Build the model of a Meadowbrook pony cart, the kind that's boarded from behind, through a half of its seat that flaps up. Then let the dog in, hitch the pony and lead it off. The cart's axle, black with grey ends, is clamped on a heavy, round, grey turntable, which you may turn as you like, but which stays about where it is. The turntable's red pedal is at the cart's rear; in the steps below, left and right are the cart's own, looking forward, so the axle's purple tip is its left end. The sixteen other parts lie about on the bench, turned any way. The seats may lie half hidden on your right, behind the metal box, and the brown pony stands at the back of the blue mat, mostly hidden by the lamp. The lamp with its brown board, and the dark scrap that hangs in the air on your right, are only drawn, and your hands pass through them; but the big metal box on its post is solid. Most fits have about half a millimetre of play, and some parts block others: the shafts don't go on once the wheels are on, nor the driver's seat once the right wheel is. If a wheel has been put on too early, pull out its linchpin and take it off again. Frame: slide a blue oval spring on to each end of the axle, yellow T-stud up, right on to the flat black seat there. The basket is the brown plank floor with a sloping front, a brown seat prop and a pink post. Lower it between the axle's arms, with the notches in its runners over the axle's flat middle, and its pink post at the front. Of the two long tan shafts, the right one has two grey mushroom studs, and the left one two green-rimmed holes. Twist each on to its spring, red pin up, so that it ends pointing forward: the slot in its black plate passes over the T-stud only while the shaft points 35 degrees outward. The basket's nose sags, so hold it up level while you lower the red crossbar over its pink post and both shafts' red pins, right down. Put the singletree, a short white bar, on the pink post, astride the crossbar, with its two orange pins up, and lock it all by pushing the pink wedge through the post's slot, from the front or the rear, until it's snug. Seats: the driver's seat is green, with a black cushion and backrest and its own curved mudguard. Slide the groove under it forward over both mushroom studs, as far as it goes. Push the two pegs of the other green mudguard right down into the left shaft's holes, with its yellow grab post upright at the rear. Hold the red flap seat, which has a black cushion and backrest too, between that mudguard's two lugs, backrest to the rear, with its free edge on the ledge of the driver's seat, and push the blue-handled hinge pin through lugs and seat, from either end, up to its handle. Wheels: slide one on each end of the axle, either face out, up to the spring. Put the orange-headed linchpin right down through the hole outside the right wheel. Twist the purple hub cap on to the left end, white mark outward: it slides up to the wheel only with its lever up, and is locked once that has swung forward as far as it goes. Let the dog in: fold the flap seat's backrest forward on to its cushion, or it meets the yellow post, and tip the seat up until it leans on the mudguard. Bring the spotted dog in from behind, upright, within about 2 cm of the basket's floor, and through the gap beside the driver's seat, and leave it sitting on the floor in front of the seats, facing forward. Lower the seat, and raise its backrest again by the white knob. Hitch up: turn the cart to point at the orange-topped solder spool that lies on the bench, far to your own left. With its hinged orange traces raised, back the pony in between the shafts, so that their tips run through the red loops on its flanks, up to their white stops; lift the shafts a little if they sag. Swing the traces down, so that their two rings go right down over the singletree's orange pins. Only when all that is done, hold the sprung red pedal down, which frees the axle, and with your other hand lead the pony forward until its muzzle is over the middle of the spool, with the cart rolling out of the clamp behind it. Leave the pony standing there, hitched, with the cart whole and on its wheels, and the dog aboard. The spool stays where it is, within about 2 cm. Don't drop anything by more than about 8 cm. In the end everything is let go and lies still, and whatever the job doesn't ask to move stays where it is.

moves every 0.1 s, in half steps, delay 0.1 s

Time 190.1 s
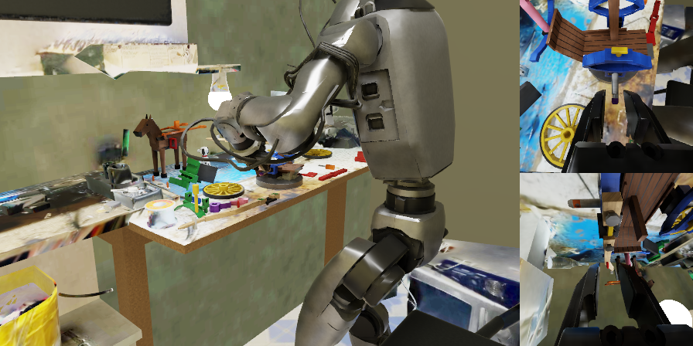C517 R513547494444580521454492411021e556481513 L504564463533571562589500454022e510526394

L509504506
L509506506
L509506508
L509506508
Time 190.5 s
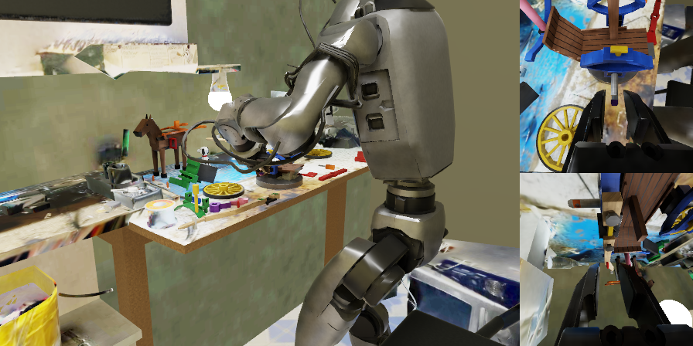C517 R513547494444580521454492411021e556481513 L504565463533571562589500454022e510526395

L509506508
L511506506
L511504506
L509504506
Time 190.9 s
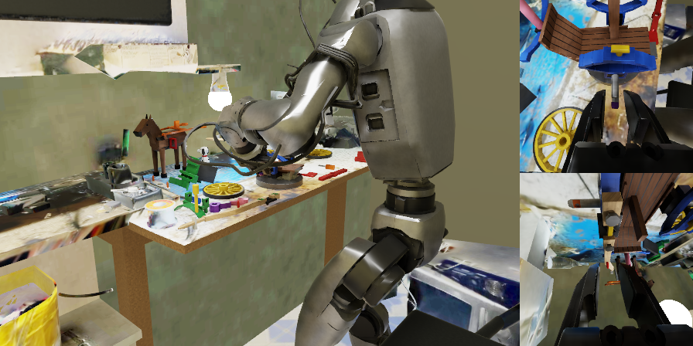C517 R513547494444580521454492411021e556481513 L504566464533571562589500454022e510527395

L509502506
L507500506
L507500504
L507498504
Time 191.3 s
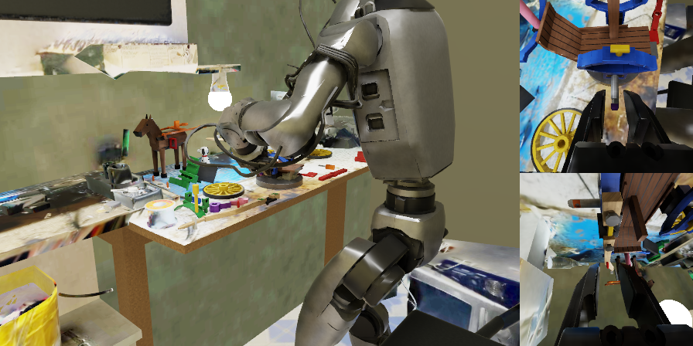C517 R513547494444580521454492411021e556481513 L505567464533571562588500453022e510527396

L507498504
L507498504
L507498504
L507498504
L507498504
L505498503
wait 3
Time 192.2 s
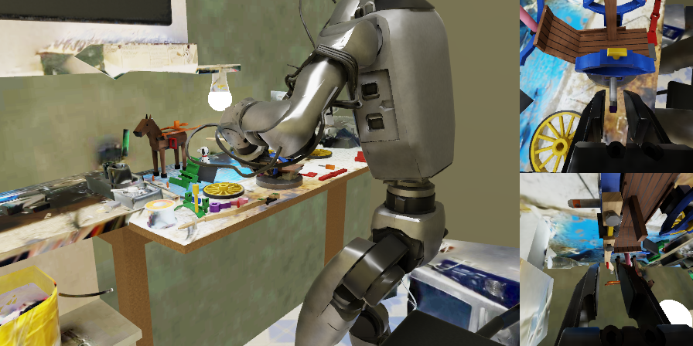C517 R513547494444580521454492411021e556481513 L505566465533571562588500453022e510528396

L500500500500500500488
L500500500500500500488
L500500500500500500493
hold
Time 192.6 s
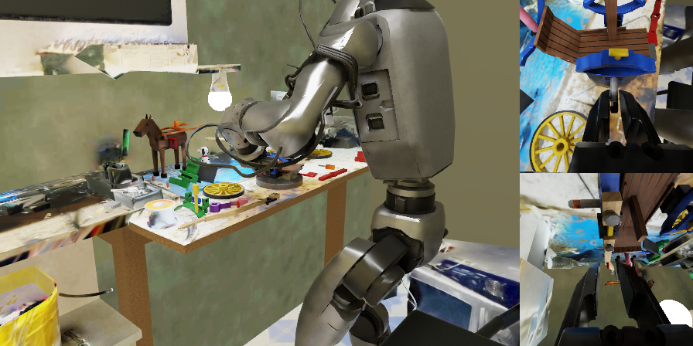C517 R513547494444580521454492411021e556481513 L505566465533571563588501453011e510528396

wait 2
L497500503500508500500
L493500505500514500500
L489502504500518500500
L490506500498516500500
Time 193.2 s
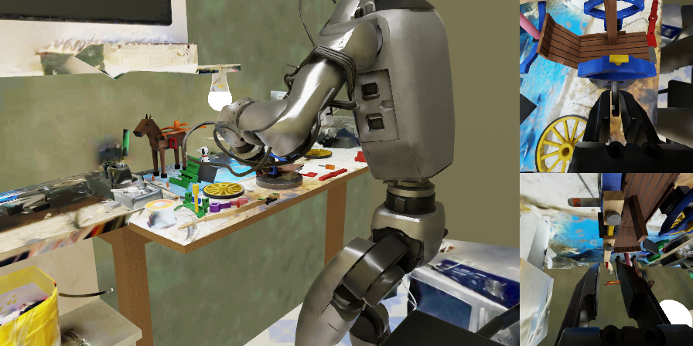C517 R513547494444580521454492411021e556481513 L505566466538570561584500446011e508528398

L490504500498514502500
L487504501498512502500
L487504501498512502500
L485504501500510502500
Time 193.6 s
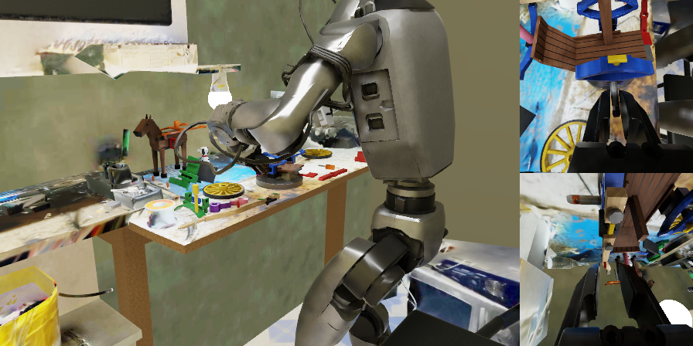C517 R513547494444580521454492411021e556481513 L504566467544570556579500438011e506527400

L485504501500510502500
L487504501500508502500
L487504501498508502500
L487504501498508502500
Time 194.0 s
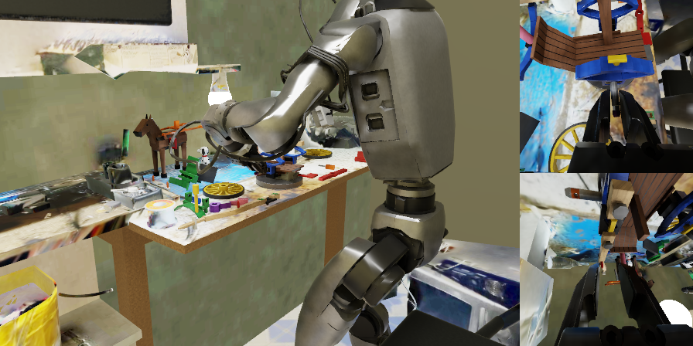C517 R513547494444580521454492411021e556481513 L503566467548570553574500433011e504527403

L487502503498510502500
L487502503500510502500
L487504503500510502500
L487504503500508502500
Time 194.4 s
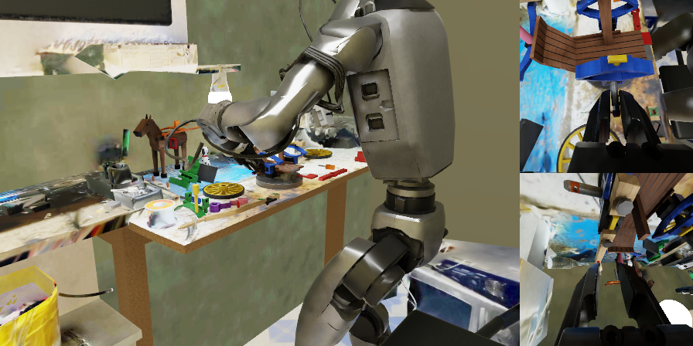C517 R513547494444580521454492411021e556481513 L503566468551570550569500428011e503527405

L489502502
L492502500
L492502498
L492502498
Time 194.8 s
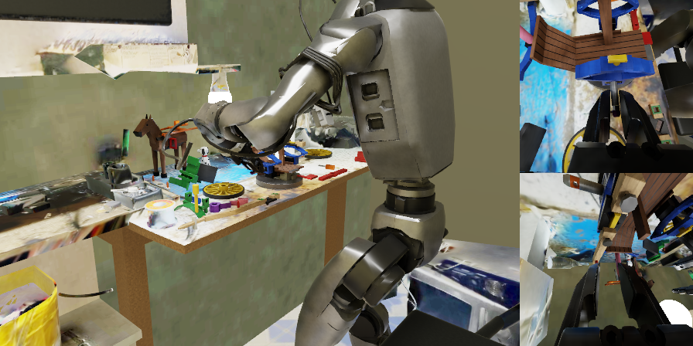C517 R513547494444580521454492411021e556481513 L502566468553570548567501425011e502527407

L492502498
L492502498
L492502498
L492502498
L492502498
L496500499
hold
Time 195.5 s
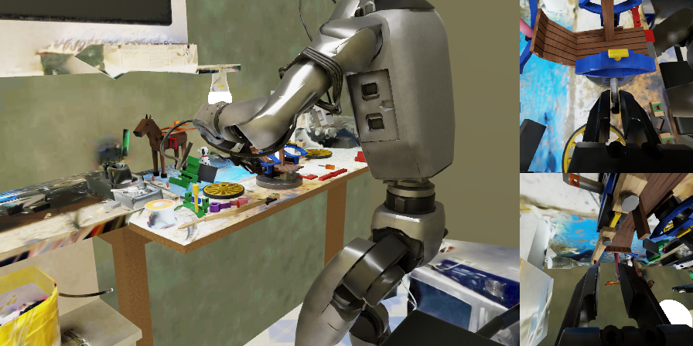C517 R513547494444580521454492411021e556481513 L501567468552571548568500426011e502527407

hold
hold
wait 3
L500498502502502500511
L500498502502502500511
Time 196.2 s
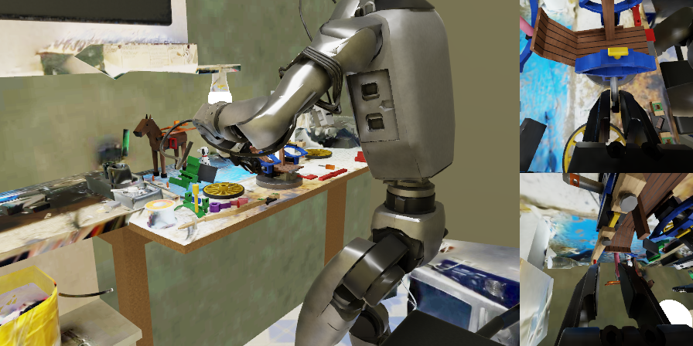C517 R513547494444580521454492411021e556481513 L501567468552571548568500426013e502527407

L502500500500502498507
hold
hold
hold
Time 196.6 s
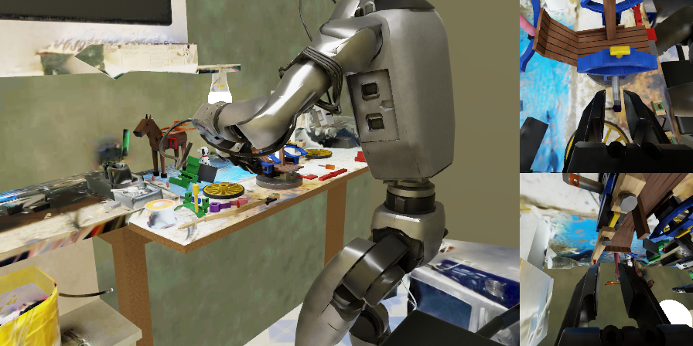C517 R513547494444580521454492411021e556481513 L501567468551571548568501427021e502527407

L498488498
L493478492
L490470490
L493476494
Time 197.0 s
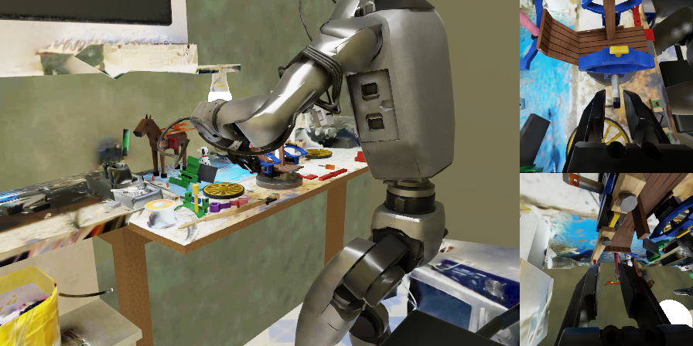C517 R513547494444580521454492411021e556481513 L499564467551571548568500426021e502526406

L493476492
L491472492500498500500
L488466489e487468485
L493476492e488472489
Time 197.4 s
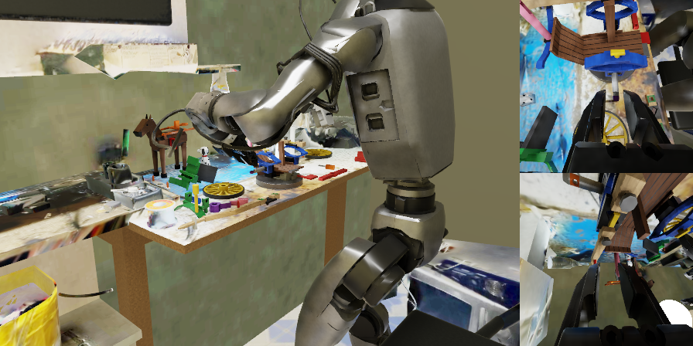C517 R513547494444580521454492411021e556481513 L497560465551572548568501427021e501524405

L501488496
L508498502
L504498501
hold
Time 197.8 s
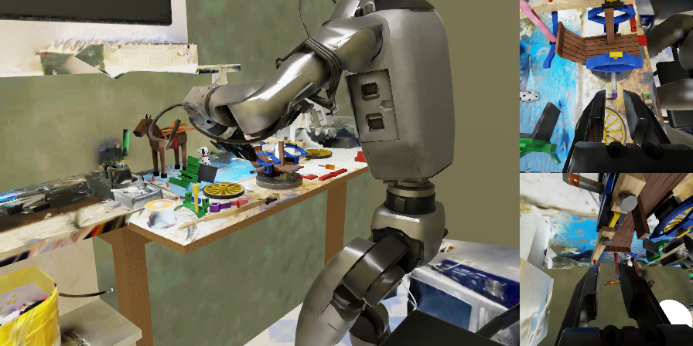C517 R513547494444580521454492411021e556481513 L497559465551571548568500427021e499521404

hold
R506492493493504496506
R511482486486508491506
R516476481478510487500
R515484479482506488500
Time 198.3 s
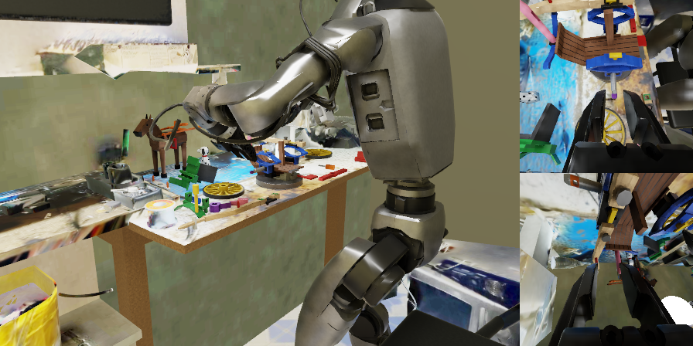C517 R514544493448583519450488414026e558479513 L498558465551571548568500427021e499521404

R519490478480510488500
R524492474481514486500
R525492479481516486500
R529494480481520484500
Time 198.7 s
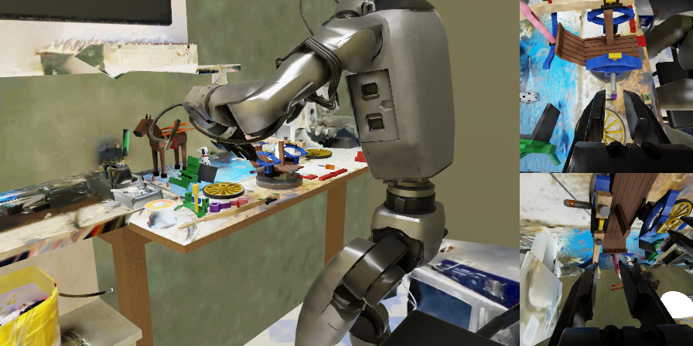C517 R517542490456589514442483420026e560477514 L498558465551571548568500427021e499521404

R529496480479526483500
R522498484485520486500
R519500486482522488500
R521500486479526485500e512516511
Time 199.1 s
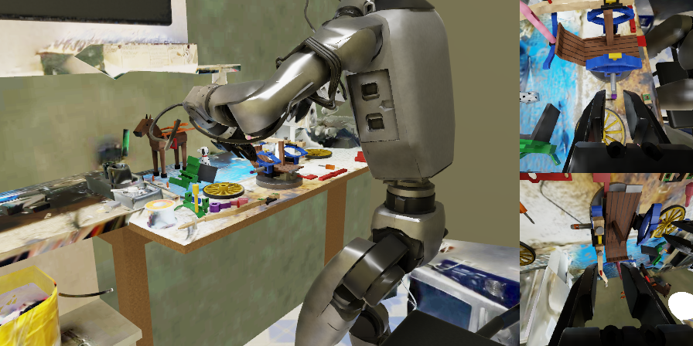C517 R521542487464593510432481430026e562478515 L498558465551571548568500427021e499521404

R528502484473530484500
R527500481471530483500
R528502484471528483500
R530506484469528481500
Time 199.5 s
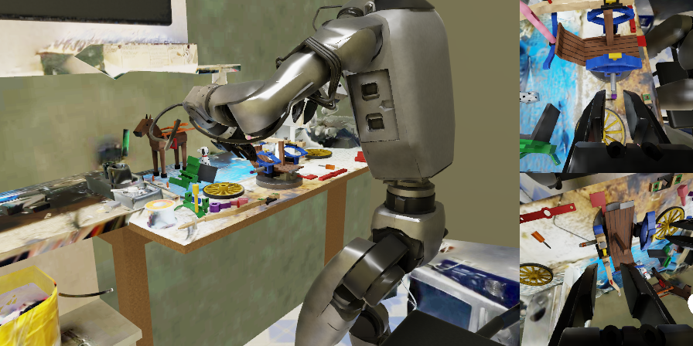C517 R526542485475597500418479447026e565480517 L498558465551571548568500427021e499521404

R531510488471528482500
R531512488471526482500
R522510492480518488500
R522510494482518488500
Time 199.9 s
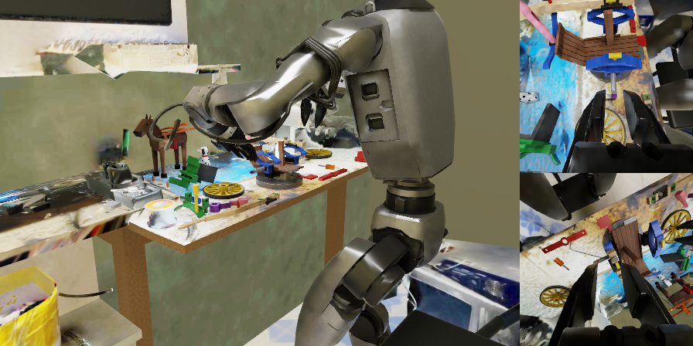C517 R532544484485598488409482464026e568483518 L498558465551571548568500427021e499521404

R524514493482518488500
R524514495482520488500
R524514495482520488500
R525514497482522488500
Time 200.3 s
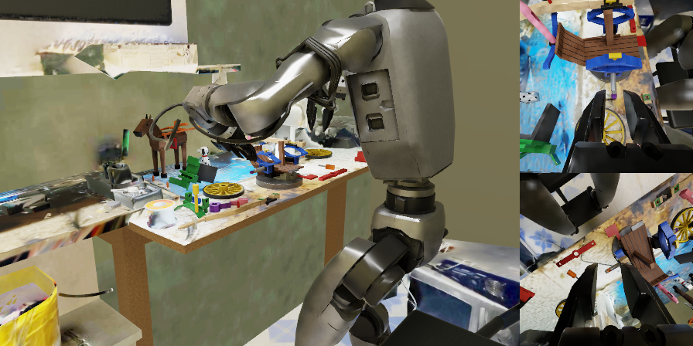C517 R536546483490598480404486476026e572485520 L498558465551571548568500427021e499521404

R525516497484522488500
R525516499486522487500
R527518500486524487500
R526518502486526487500
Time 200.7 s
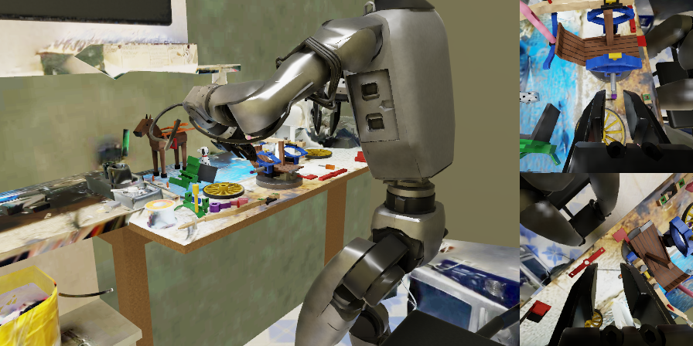C517 R540549483494596473401491490026e576487520 L498558465551571548568500427021e499521404

R528520504488526487500
R526520504488528487500
R525520505490526488500
R525522505492528490500
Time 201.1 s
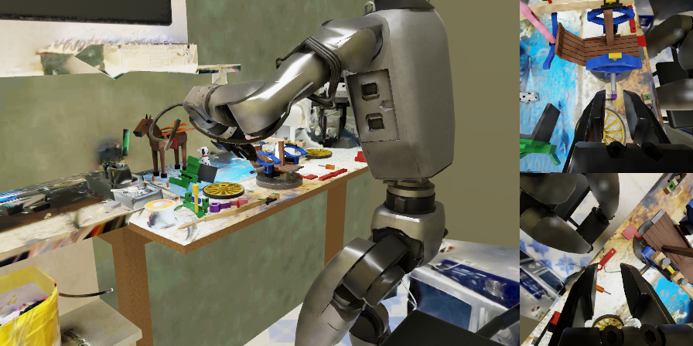C517 R544552485496595468400498506026e580489521 L498558465551571548568500427021e499521404

R525522507494530490500
R523522507494528490500
R523520507494528490500
R520522511495532493500
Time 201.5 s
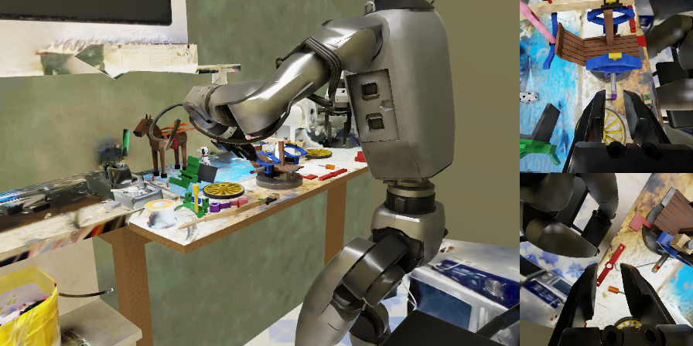C517 R547555486495594466402502521026e583490521 L498558465551571548568500427021e499521404

R518520512497530493500
R516520512499528494500
R514518513501526494500
R513518515503526497500
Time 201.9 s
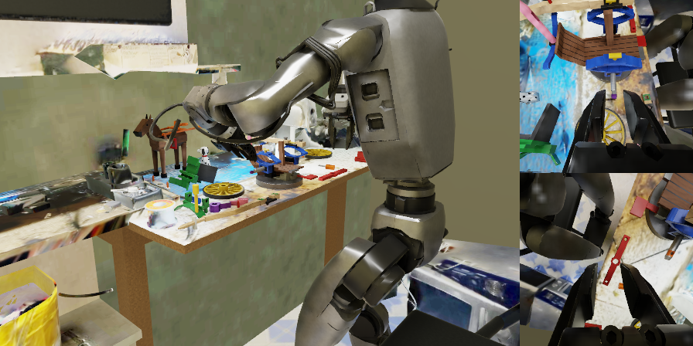C517 R549558489491594467407505537026e586491521 L498558465551571548568500427021e499521404

R512514513503522497500
R510514510503518497500
R508512510500516498500
R508512510502516498500
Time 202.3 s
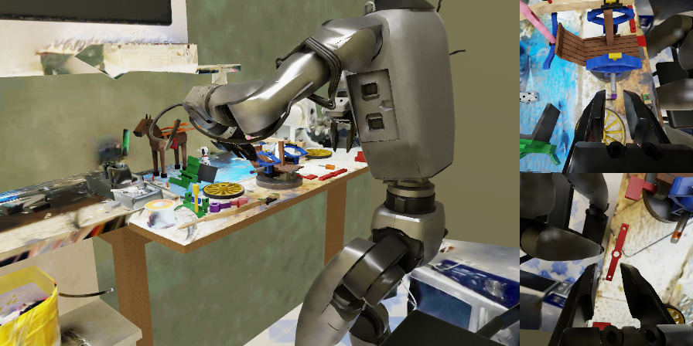C517 R550561492488595471413504549026e588492521 L498558465551571548568500427021e499521404

R508510510502516498500
R507508506502514498500
R507508506500514498500
R505506503500510498500
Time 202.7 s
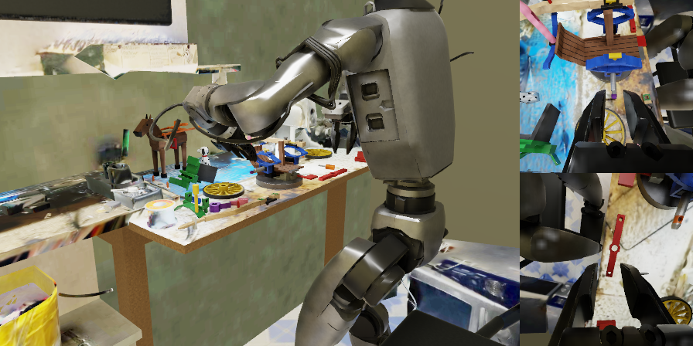C517 R551562494486596474417503556026e589492520 L498558465551571548568500427021e499521404

R505506503500510498500
R507506508502510498500
R507508508500512498500
R507508508502512498500
